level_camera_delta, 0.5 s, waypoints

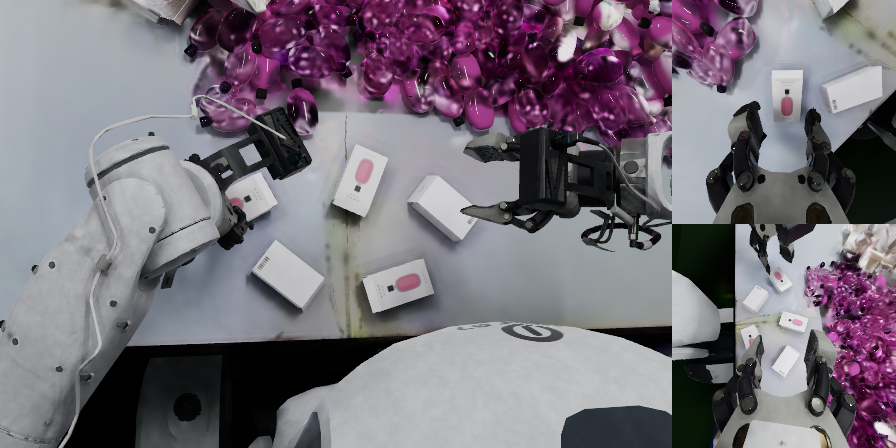R 287 665 131, -80 60 5, 7 1 100, 60. L 36 789 120, 30 94 18, 51 0 -86, 57. Camera 857, 21 97 12, 98 -21 0

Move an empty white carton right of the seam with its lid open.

R479497496501490497496 L504502499499501500498
